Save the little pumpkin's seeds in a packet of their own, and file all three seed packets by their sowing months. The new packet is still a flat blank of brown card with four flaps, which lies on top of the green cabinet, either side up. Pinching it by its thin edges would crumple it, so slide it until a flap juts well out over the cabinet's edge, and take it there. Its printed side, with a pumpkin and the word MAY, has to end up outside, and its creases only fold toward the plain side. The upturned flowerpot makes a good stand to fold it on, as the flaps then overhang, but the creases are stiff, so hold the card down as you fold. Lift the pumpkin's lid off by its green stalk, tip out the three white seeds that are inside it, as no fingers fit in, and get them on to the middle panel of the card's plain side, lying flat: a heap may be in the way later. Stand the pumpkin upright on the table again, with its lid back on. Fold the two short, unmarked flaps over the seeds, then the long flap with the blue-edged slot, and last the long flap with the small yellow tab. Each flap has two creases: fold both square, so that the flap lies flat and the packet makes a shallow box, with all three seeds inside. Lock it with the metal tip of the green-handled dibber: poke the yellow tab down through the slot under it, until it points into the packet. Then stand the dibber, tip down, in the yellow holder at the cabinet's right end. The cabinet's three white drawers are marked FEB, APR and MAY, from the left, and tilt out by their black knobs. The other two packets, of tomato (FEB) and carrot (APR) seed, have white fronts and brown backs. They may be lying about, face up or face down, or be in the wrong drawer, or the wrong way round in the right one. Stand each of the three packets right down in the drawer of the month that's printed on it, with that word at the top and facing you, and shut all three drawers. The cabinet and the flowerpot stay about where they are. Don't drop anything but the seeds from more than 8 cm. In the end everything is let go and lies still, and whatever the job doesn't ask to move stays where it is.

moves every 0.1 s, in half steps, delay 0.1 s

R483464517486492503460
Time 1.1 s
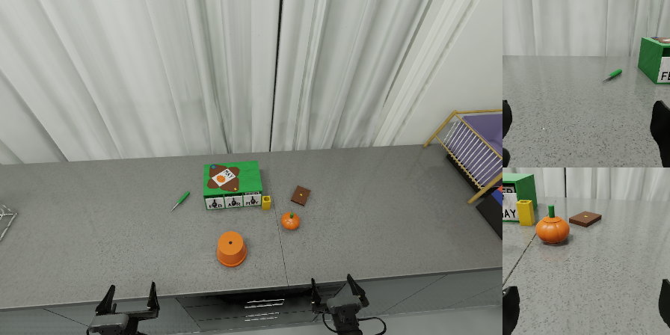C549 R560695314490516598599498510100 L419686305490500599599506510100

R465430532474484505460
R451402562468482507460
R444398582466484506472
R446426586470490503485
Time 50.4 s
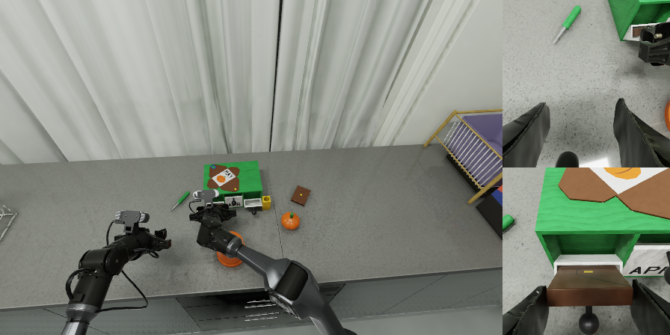C549 R467695375491564576599502510060 L431672339512571569599494489045

R502502500500500500507
hold
hold
hold
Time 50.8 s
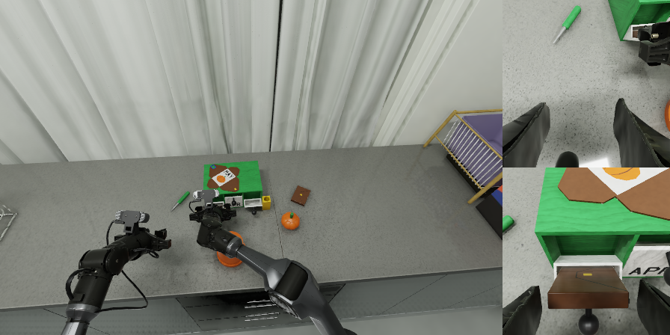C549 R467695375491564576599502510068 L431672339512571569599494489045

R503482474
R506460448
R506462456
R501474472
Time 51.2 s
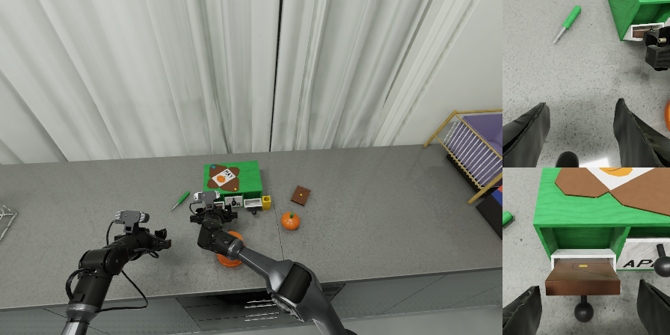C549 R468693371491564576599502510068 L431672339512571569599494489045

R495514488506496500500
R494546494510492498500
R484558493514486501500
R478556493518482503500
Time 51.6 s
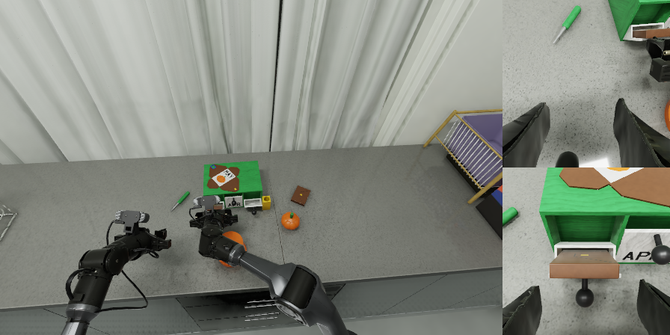C549 R469695369490562578599501512068 L431672339512571569599494489045

R482530495514488505500
R490508498508494504500
R491506516
R495518532
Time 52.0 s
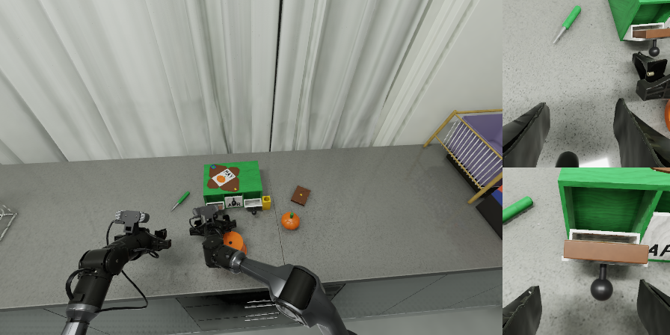C549 R465701368482556581598503520068 L431672339512571569599494489045

R497518532
R500510538
R500498540
R500492540
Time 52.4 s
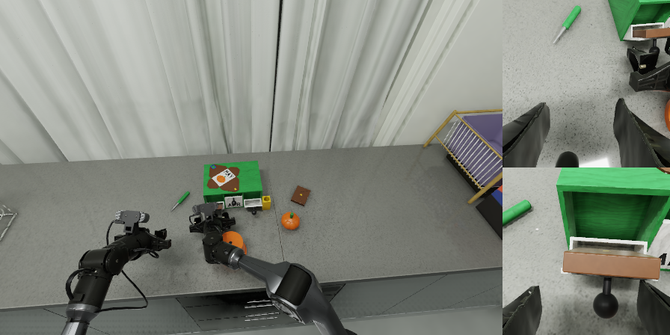C549 R464702372482555581598503520068 L431672339512571569599494489045

R502484546
R502476554
R504482542
R507490524
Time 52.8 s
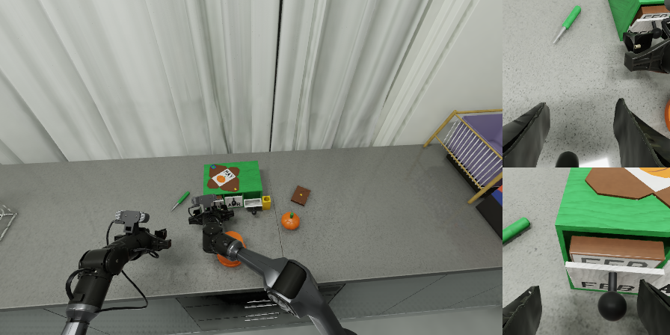C549 R463700379481555581598503521068 L431672339512571569599494489045

R508496510
R508498506
R508498506
R506498506
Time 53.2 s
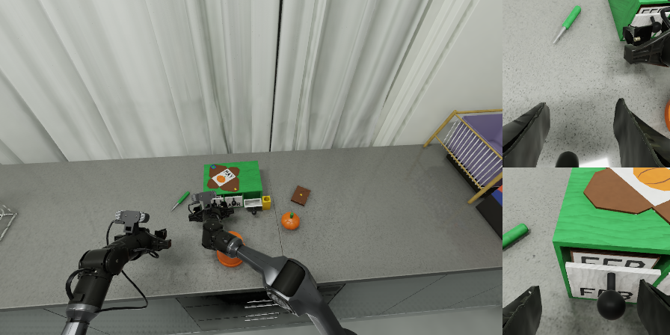C549 R463699380482556581598502521068 L431672339512571569599494489045

R506498504
R504500504
R504500502
R504500502
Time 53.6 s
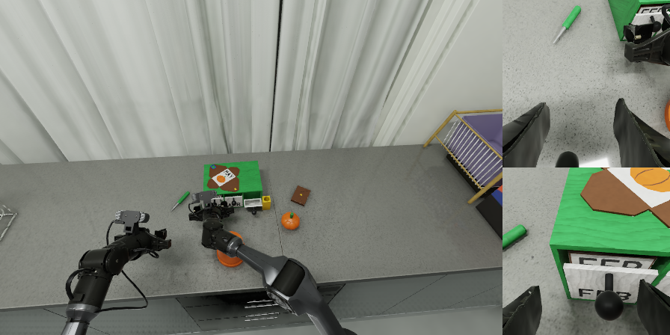C549 R463699381482556581598502520068 L431672339512571569599494489045

R504500502
R504500502
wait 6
R507476484500500500517 L500500500500500500493
R512452466500500500517 L500500500500500500493
R508452464500500500509
R508446462498500500500 L523508517
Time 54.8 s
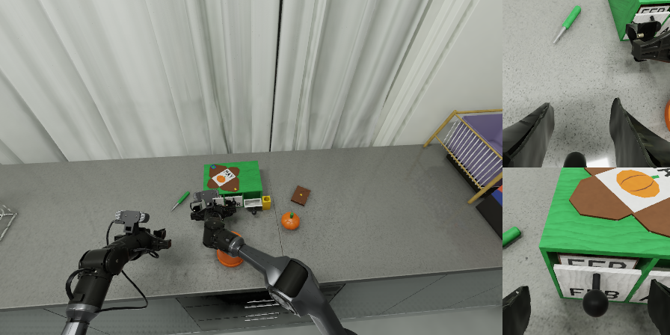C549 R466695380484556582598502518084 L431672339512571569599494489039

R508452460496500500500 L549516534
R512454456494500500500 L562520545500500502500
R527456469492504502500 L566520549
R541460484488506503500 L566516551502500504500
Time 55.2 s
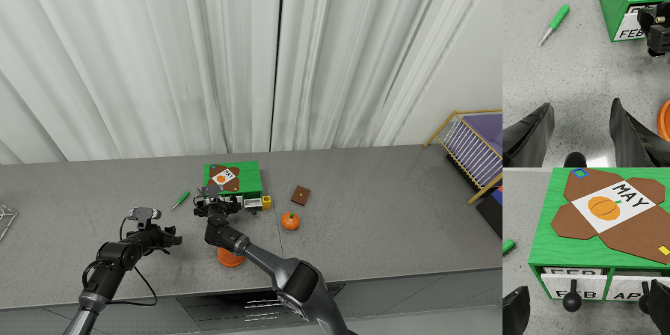C549 R471686378488557582599502514085 L439675343512572568599494488039

R550464494486508503500 L568514551
R562474505486512501500 L568514551504502504500
R564478509486512503500 L568512551504502504500
R560480509486512503500 L566510549504504504500
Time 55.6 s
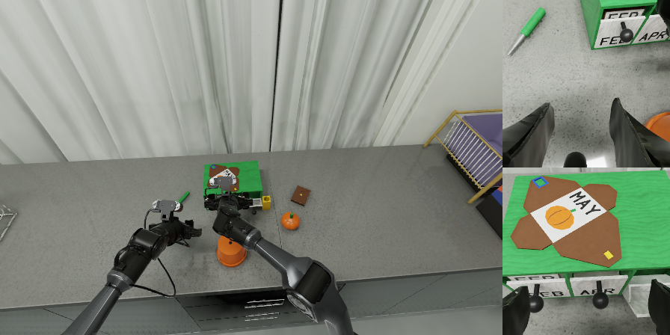C549 R483681378495562578600503504085 L450680352512574567599495488039

R558492509486512505500 L566508549506502504500
R558502511488512505500 L566508547506502506500
R555512512488510505500 L566506547506502506500
R555526512486510505500 L564504547506504506500
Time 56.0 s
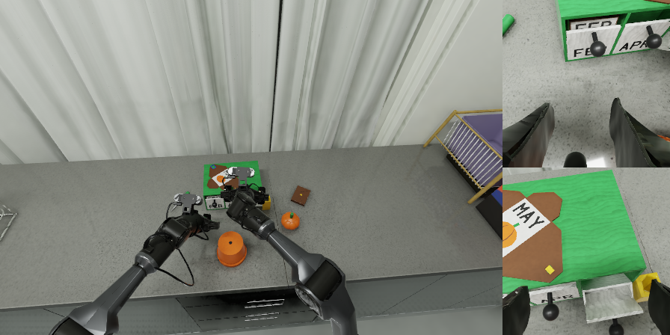C549 R498678382503568573600504492085 L462684360511574566599496487039

R556536510486510503500 L564500545506504504500
R554540510486510503500 L562500543506502506500
R554540512486510503500 L558498543506502506500
R551540514486510505500 L552498540506502506500
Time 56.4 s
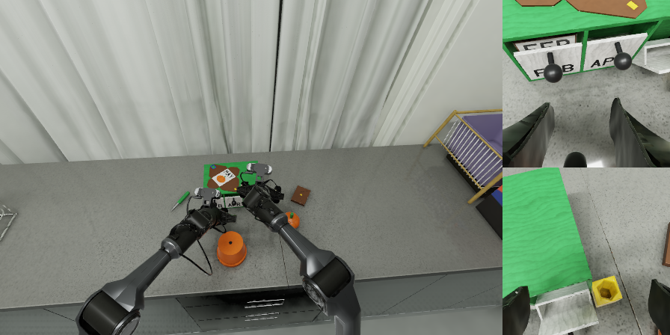C549 R512682385510573568598504481085 L475689369512574566599497485039

R551540514486510505500 L548496540506502506500
R553540514484512505500 L535496534506500506500
R553542514484512505500 L521496529506500506500
R551546516484510505500 L509494526506500506500
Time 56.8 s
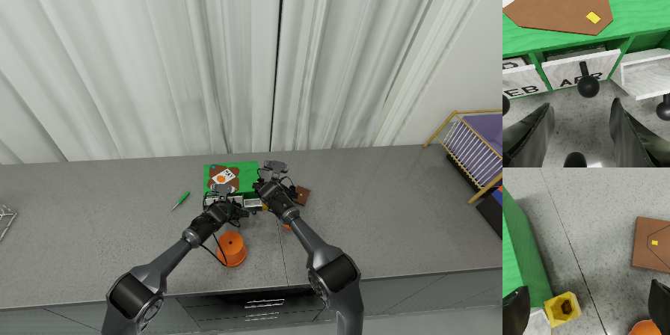C549 R526686388515578561595504471085 L484695376512575565599498484039

R549548520484510505500 L501490524508500504500
R549550522484510505500 L497486522508500504500
R543546520486510505500 L493480522510500504500
R521538515490506506500 L493470518510500502500
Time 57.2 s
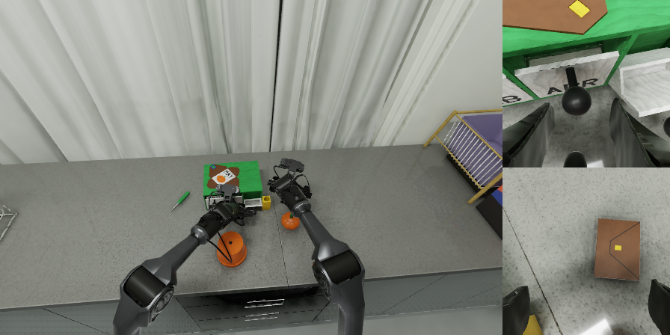C549 R539691391521582553592502460085 L487701380511577563599499484039

R511534515492502506500 L491460512512500503500
R505530514492502506500 L488452505512500503500
R505530514492502506500 L488450503512500503500
R501528512492500504500 L488450503512500503500
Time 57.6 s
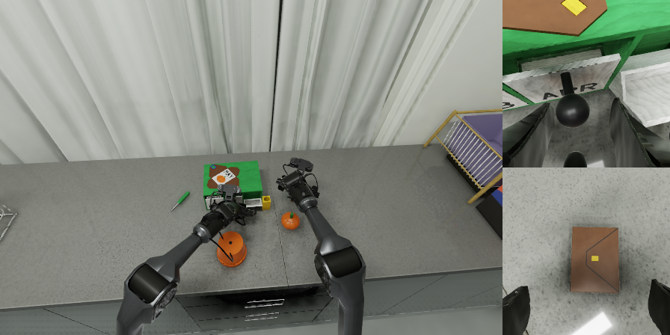C549 R547694393523585548589501455085 L487703381511577563599499484039

R496526510494500504500 L488450503512500503500
R490524508496498506500 L490454502510500500500
R488524507496498506500 L494464500506500500500
R488524509496498506500 L496482498
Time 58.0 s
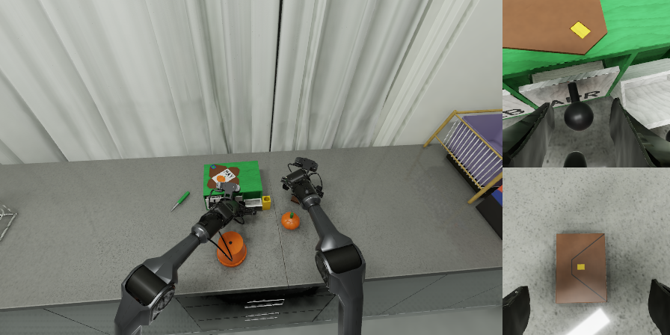C549 R551695394525586545588500452085 L486699382511574566599500484039

R488524509496498506500 L496494498
R486522509496498506500 L496502498
R482520507496496506500
R476518505498494504500
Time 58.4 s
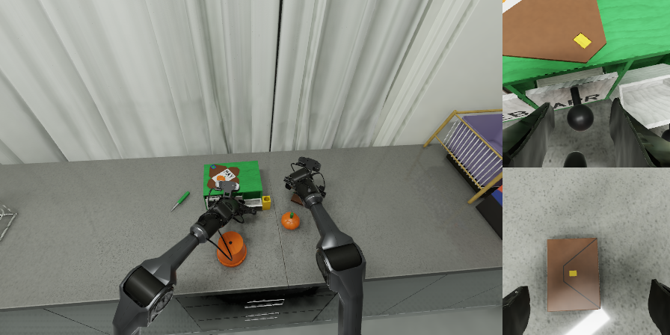C549 R554696394525586543587500450085 L486697382511574567599500484039

R472516505498494504500
R470516505498494504500
R470516505498494504500
R470516505498494506500
R472514503498494504500
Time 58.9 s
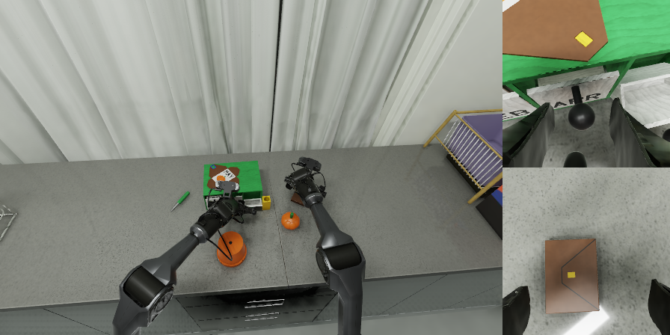C549 R554697395525587543587500450085 L486697382510574567599501484039

R478508503
R488502503
R494498504
hold
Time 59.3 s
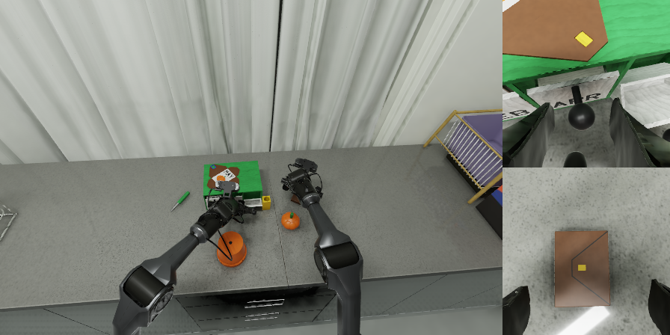C549 R551699395523588542588500452085 L486697382510574567599501484039

hold
hold
hold
R502522508 L500500500500500500474
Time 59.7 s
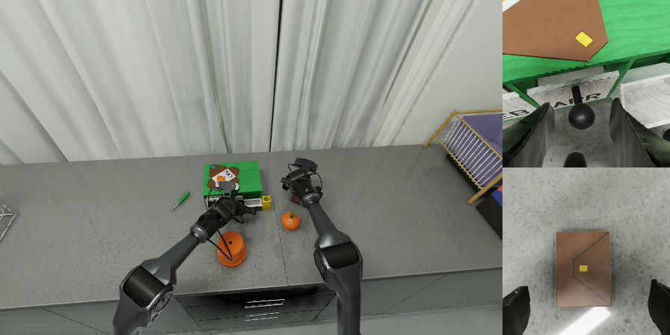C549 R551699395523588542588500452085 L486697382510574567599501484039

R503544518 L500500500500500500474
R505558520 L500500500500500500488
R511562517 L502500500500500498495
R517558515 L502500500500500498495
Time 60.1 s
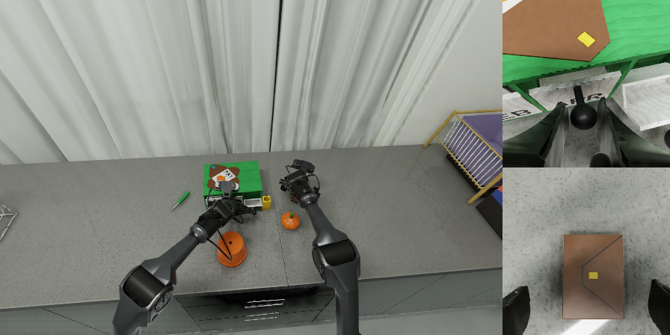C549 R549704398522588543589501454085 L485697382510574567599501484019

R521550515 L502500500500500500495
R522532509 L502502494500500500505
R520516503 L505506486
R516506499 L503510482
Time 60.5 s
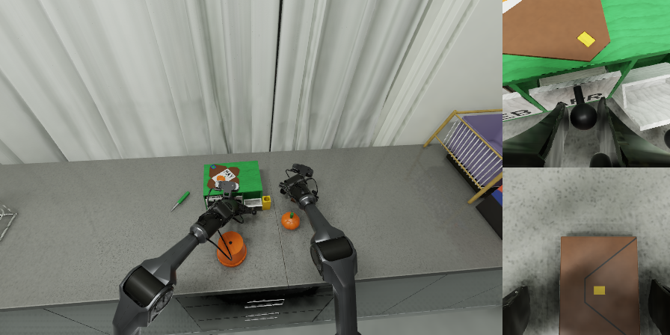C549 R550712400521588543589501454085 L485697382510574567599501484019

R516502497 L501514478
R516502497 L501516478
R516502497 L501518478
R512498497 L501520478
